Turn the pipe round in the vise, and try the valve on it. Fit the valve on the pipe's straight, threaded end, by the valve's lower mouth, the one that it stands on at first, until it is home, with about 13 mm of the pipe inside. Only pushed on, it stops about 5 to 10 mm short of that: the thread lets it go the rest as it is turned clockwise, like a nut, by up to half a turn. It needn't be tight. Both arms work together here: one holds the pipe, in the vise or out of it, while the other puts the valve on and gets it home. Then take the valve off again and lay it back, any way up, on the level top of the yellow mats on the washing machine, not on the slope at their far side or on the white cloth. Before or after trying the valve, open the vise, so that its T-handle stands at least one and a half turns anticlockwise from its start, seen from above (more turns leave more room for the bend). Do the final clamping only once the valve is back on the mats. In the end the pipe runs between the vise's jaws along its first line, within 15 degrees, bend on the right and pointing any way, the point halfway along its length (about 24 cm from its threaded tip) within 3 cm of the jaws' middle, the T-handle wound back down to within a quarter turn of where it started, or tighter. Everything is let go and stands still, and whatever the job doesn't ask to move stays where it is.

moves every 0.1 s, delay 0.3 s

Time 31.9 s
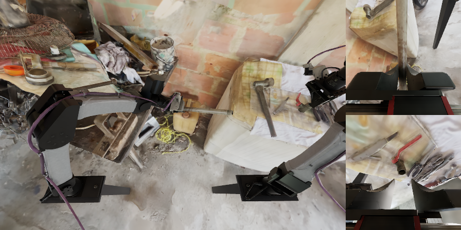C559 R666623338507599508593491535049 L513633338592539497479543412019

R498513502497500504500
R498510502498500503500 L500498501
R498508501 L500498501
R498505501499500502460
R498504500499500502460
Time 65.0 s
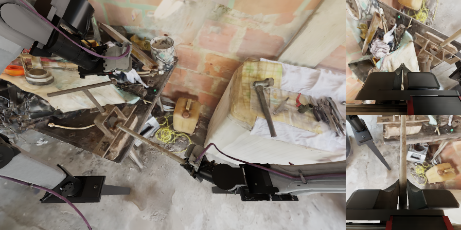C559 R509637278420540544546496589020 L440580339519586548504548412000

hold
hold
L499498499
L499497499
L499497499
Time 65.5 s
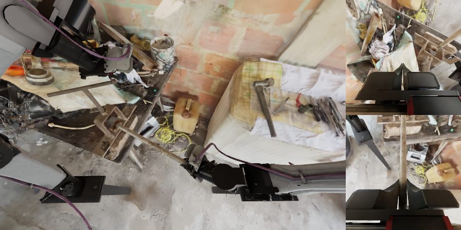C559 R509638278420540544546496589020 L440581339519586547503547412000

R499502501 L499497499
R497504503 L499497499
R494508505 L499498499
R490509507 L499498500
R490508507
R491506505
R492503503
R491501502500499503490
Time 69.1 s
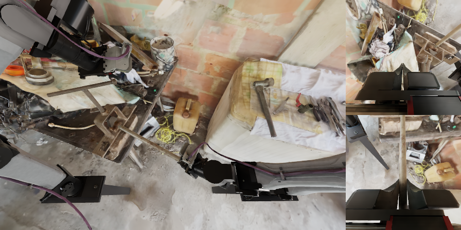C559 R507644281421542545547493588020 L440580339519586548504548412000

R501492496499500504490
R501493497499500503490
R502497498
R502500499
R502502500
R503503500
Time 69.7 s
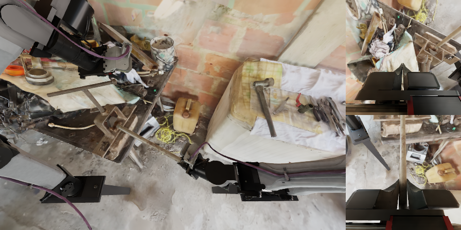C559 R507641280420540544547495588020 L440580339519586548504548412000

R502503500
R502503500
hold
hold
hold
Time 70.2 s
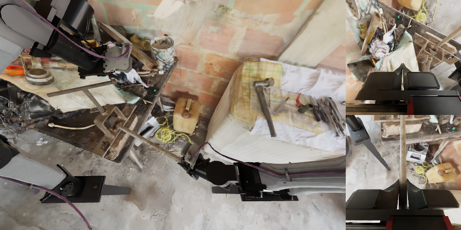C559 R507641280420540544547496588020 L440580339519586548504548412000

hold
R499500501
R498499501
R496497502
R493495502
R490495504
R486495505
R482494506
R478495507
R478493508
R478492509
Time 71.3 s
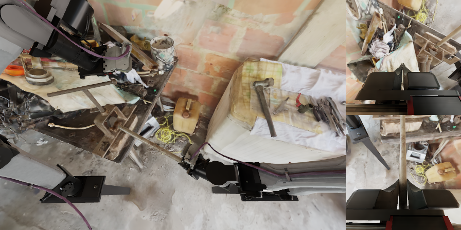C559 R507643280421542544547495588020 L440580339519586548504548412000

R481492507501499503490
R481491507501499503490
R482489507501499503490
R482488507501499504490
R481488508501499504490
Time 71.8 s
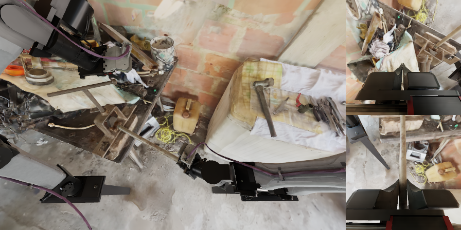C559 R506644280421543544547494588020 L440580339519586548504548412000

R481488508501499504490
R482488507501499504490
R482487507501499504490
R482487508501499504490
R484486506501499504490
R486485505501499504490
R491483502501499504490
R496481499501499504490
R498478499501499504490
R500479499501500503490
R498482499
R496483500
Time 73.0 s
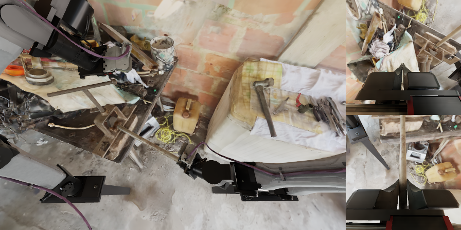C559 R506642280421542545547495588020 L440580339519586548504548412000

R491485502
R486484504500500503490
R483483504500500504490
R482483504500499504490
R484486503500499503490
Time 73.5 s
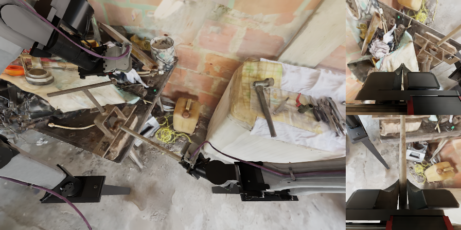C559 R508640280422543545547494588020 L440580339519586548504548412000

R486489503
R487491503
R488491503
R488491503
R488491503
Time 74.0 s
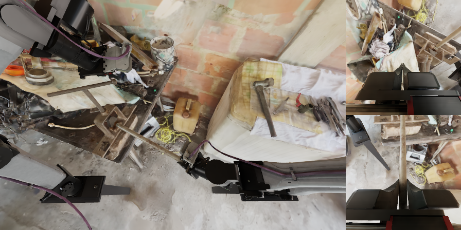C559 R506638280421541545547495588020 L440580339519586548504548412000

R490493503
R494497502
R497500501
R497500501
R500501499
R503502498
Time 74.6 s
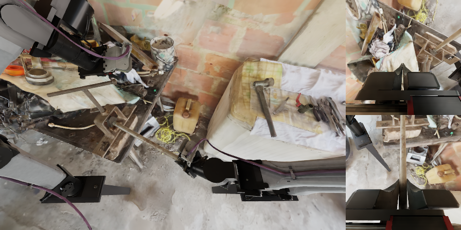C559 R504636281420540545547496588020 L440580339519586548504548412000

R503506498
R503510498
R503514498
R503518498
R502518498
R502516499
R503512499
R503509499
R503507499
R503507499
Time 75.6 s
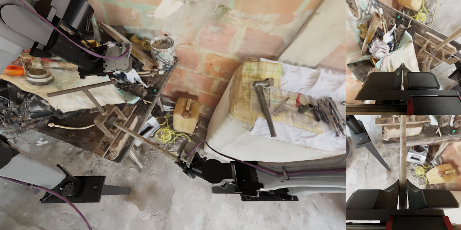C559 R504640281420540544547496588020 L440580339519586548504548412000

R503507499
R503507499
R503507499
R503507499
R506511499
R509515499500500498490
R511518499500500496490
R514521499500500495490
R514521498500500495490
R513520499500500495490
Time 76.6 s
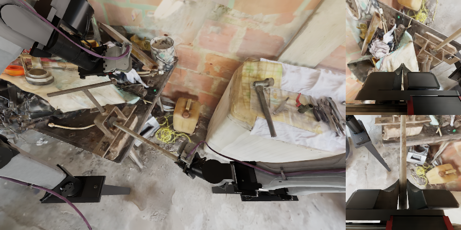C559 R504640281420540544547496588020 L440580339519586548504548412000

R510515499500500496490
R507511499500500497490
R504508499
R502505499500500499490
R502505499
R502505499
R502505499
R502505499
R502505499
R502505499
R502505499
R502505499
R505509499500500497490
R508513499500500494490
R510516499500500493490
R511517499500500492490
R509514499500500493490
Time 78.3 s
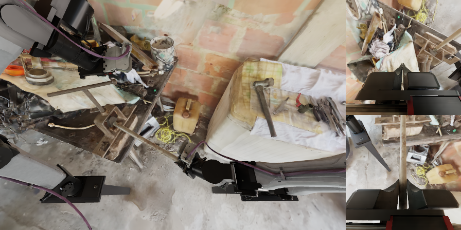C559 R504641281420540544547496588020 L440580339519586548504548412000

R509514499500500494490
R506513499500500495490
R503511499500500496490
R498508499500500498490
R494504499500499500490
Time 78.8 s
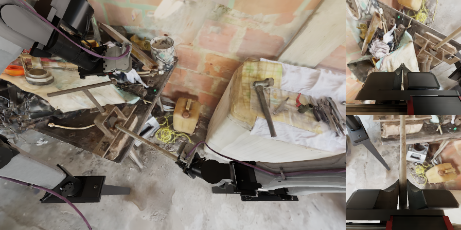C559 R504641281421542544547495588020 L440580339519586548504548412000

R492502499500499501490
R491499499500499502490
R493499499
R497501498
R499502498
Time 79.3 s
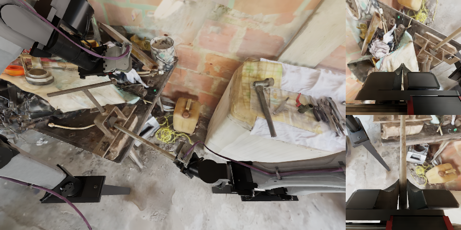C559 R502641281420540545547495588020 L440580339519586548504548412000

R500502498
R500502499
R500502499
R500502498
R500502499
R500502499
R499502501
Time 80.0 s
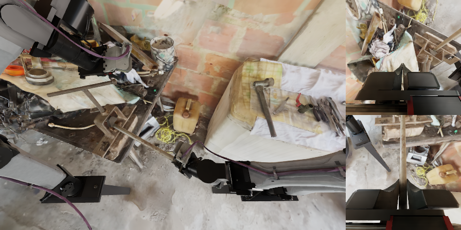C559 R501641281420540545547496588020 L440580339519586548504548412000

R498502503
R494502509500498500490
R490502515501497500490
R486502520501496500490
R483501523501495499490
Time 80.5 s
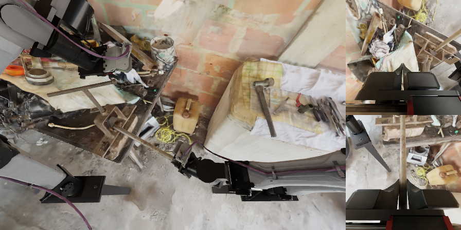C559 R500641282419539544546496589020 L440580339519586548504548412000

R481501523501494499490
R480501522501493500490
R477502523500492500490
R473501525500491500490
R469500527500490500490
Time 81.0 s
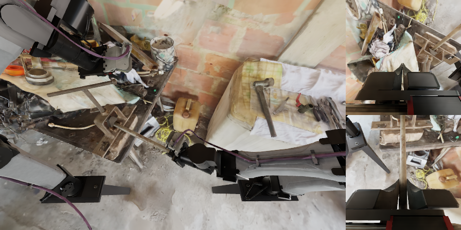C559 R493642292417539540542495591020 L440580339519586548504548412000

R468500527500489500490
R464499522500490500490
R461499519500492500490
R458499515499494500490 L503500497499498499500
R457499513499496500490 L506500495499497498500
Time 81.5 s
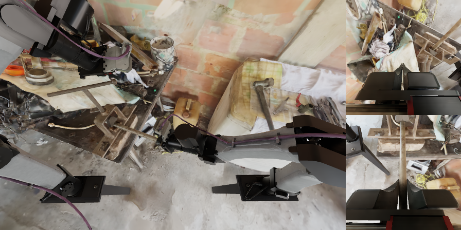C559 R481643303414539533534496594020 L440580339519586548504548412000

R460499511499497500490 L513500487498492496500
R463500510499497500490 L518500480497488494500
R469500507499497499490 L522500466495481490500
R474500505 L521499457494476487500
R483500502 L507499443493469484500
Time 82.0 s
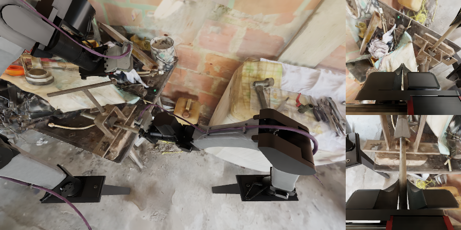C559 R463643311412538529530495595020 L442580337519586547508547412000

R489500500 L497498431492465480500
R494500498 L476499428490462477500
R497500498 L458500435489459476500
R498500497 L442502457489458476500
R499500497 L434502475489459476500
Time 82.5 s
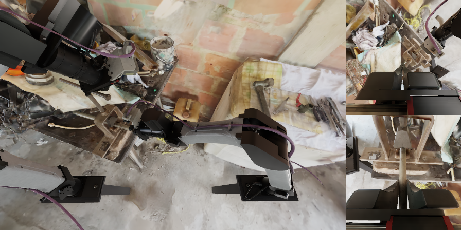C559 R454643314412539528529495596020 L446580320517586548539538416000

R499500497 L435505501490468482500
R499500497 L444506518492479486500
R499500497 L465508540493493492500
R499500497 L480507555496503496500
R499501497 L507503564499508497500
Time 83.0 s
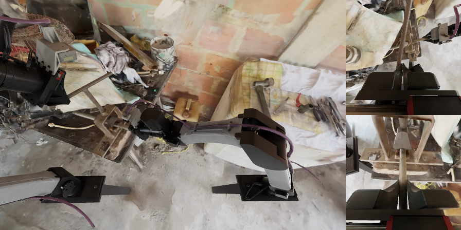C559 R454643314412539528528495596020 L416578312515586549588511453000

R499501497 L524500564501508498500
R499501497 L546497550502506498500
R499501498 L561497538502504498500
L570497513
L571498495501497499500
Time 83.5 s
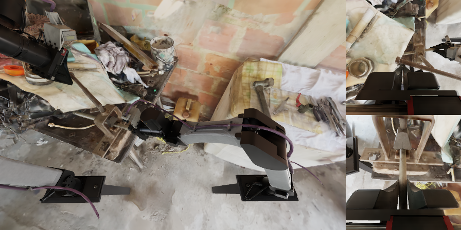C559 R454643314412539528528495596020 L415581338517588545587507452000

L562498471500496499500
L552498455500494498500
L531499438499494498500
L511498427500494497500
L482494429501493497500
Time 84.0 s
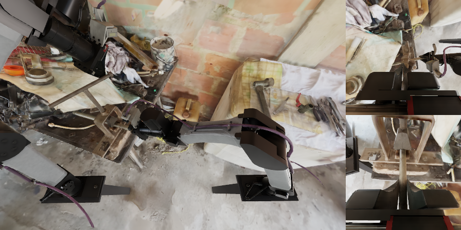C559 R454643314412539528528495596020 L441581338519587545584509447000

L463493436502493497500
L444495455502494498500
L433500468501496500500
L430503495
L433505512499503503500
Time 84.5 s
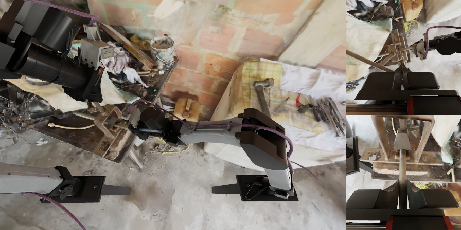C559 R454643314412539528528495596020 L439580310521587546586506449000

L451507534498508503500
L465508549498511503500
L494505561498512501500
L512501566501510500500
L536498557502508499500
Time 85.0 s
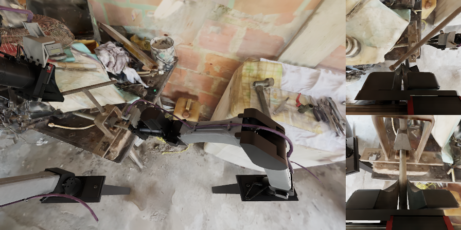C559 R454643314412539528528495596020 L411580318515587547591506459000

L551497547502505499500
L567497524502503499500
L571498506
L566497480501496498500
L558497463500495498500
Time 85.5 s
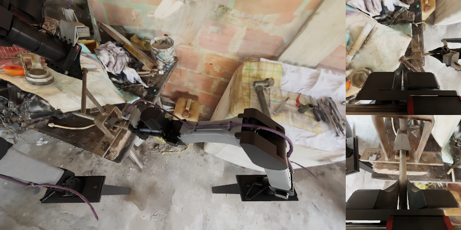C559 R454643314412539528528495596020 L424582342519588545585508449000

L540498444500494498500
L523498430500494498500
L494495426500493497500
L473493431502493497500
L450495447502494498500
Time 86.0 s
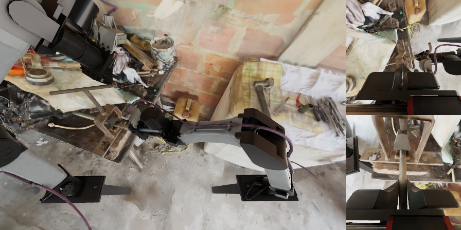C559 R454643314412539527528495596020 L447583331519588544584509446000

L438499458501495499500
L431501484
L430504503
L444506524498505503500
L457508536497510504500
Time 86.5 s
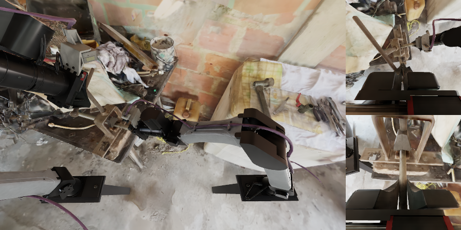C559 R454643314412539527528495596020 L429579308519585548589505455000

L477507535498512502500
L492503530500511501500
L502497515502510499500
L504494507503507499500
L503494502503505498500
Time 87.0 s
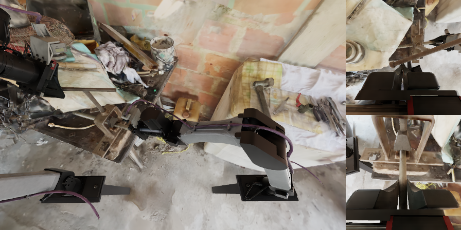C559 R454643314412539527528495596020 L410583321515589544590506456000

L503495501503503498500
L503496501502502498500
L503496501502502499500
L503496500
L502497500
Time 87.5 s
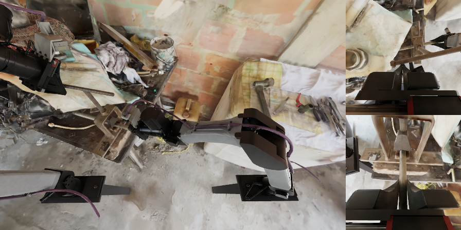C559 R454643314412539527528495596020 L410582323517588544588507452000

L502498500
L501498499
L501498499
hold
L501499506
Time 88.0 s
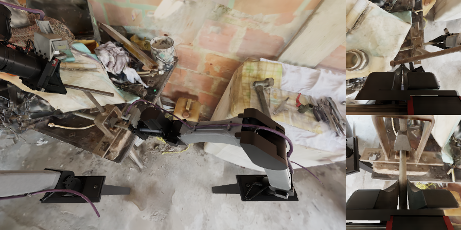C559 R454643314412539527528495596020 L410581323519587545587507451000

L501500512
L508501528
L515505543
L532508548497499500500
L548509546497499500500
L561508525497497501500
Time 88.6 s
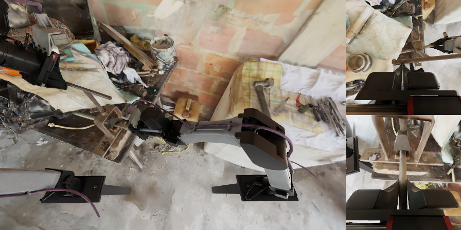C559 R454643314412539527528495596020 L412579330520586548586508450000

L566508508497495501500
L561506482497493501500
L553506465497491501500
L534507447497491501500
L516507433497491501500
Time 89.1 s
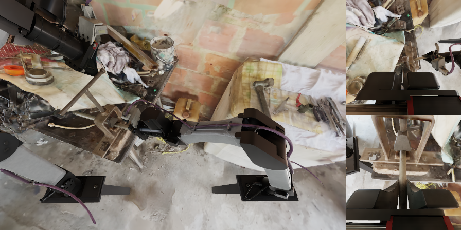C559 R454643314412539527528495596020 L435580341523586546583508445000

L487504430498491501500
L467501434500490501500
L445503451500491502500
L433506464499492503500
L427509490498494504500
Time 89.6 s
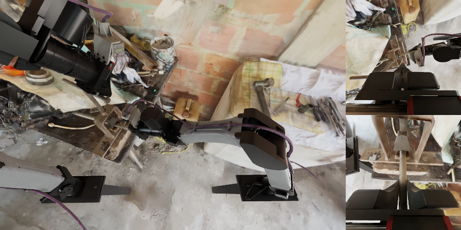C559 R454643314412539527528495596020 L447580317524586545583506445000

L426512508497498505500
L440514531496503506500
L454515545495507506500
L480513559495509505500
L499509568497509503500
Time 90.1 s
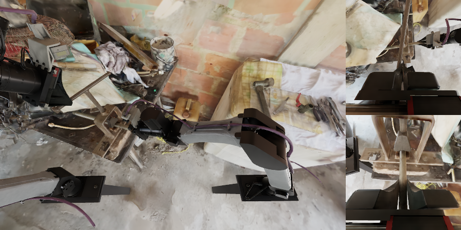C559 R454643314412539527528495596020 L417578311519584551591505458000

L524506563499507502500
L539506555499503501500
L556506533
L565506516498497501500
L563506490497495501500
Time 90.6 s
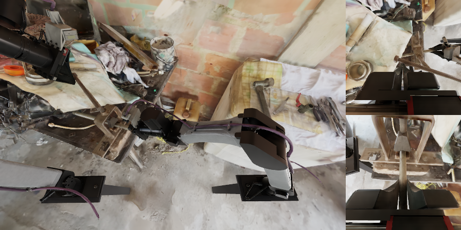C559 R454643314412539527528495596020 L418580338521586547586507450000

L558507472497493501500
L540507452497491502500
L526507438497491501500
L497505431498491501500
L476502431499491501500
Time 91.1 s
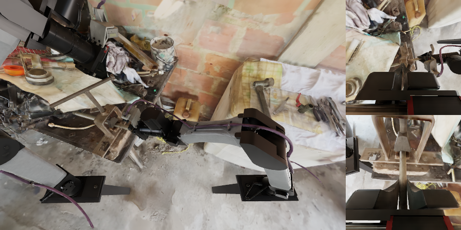C559 R454643314412539527528495596020 L446581334523586546583508444000

L452503446500491501500
L438505458499492502500
L428509481498494504500
L425511500497496505500
L436513524497501506500
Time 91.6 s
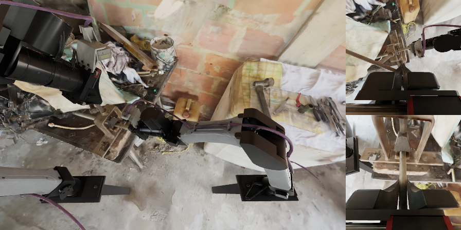C559 R454643314412539527528495596020 L441580310525585547585505447000

L447514539495506506500
L470514555495508506500
L489511566497509504500
L516508564498507502500
L532506558498504501500
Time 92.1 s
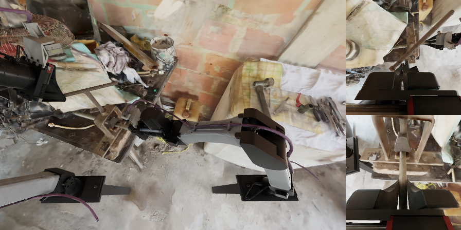C559 R454643314412539527528496596020 L412580319518586548590506457000

L551505540
L563506525
L565506499498496501500
L562507480498493501500
L547506459498492501500
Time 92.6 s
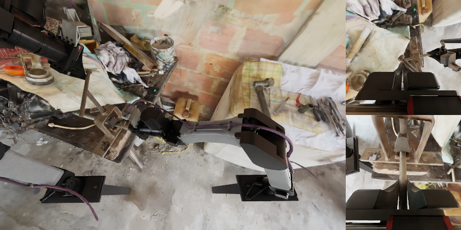C559 R454643314412539527528496596020 L427581341522586546584507446000

L535506445498491501500
L507506435497491501500
L488503434499490501500
L469503445499490501500
L461505454499492502500
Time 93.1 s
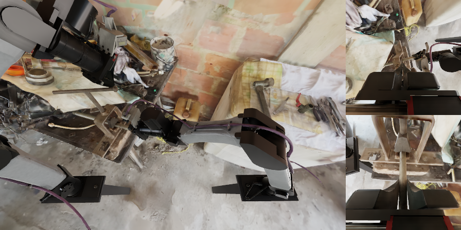C559 R454643314412539527528496596020 L450582325524587544583506444000

L457509467497494504500
L455512475497495506500
L458514483495496507500
L459515488495497508500
L464516491495498509500
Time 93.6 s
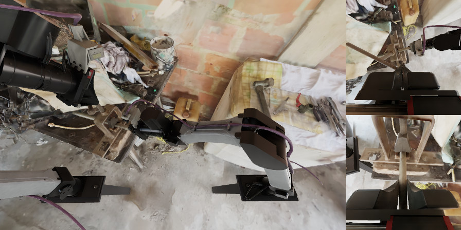C559 R454643314412539527528495596020 L440578309527582550586503448000

L467516493496498511500
L471517494496497512500
L473517495496497513500
L474517495496496513500
L474517495496495513500
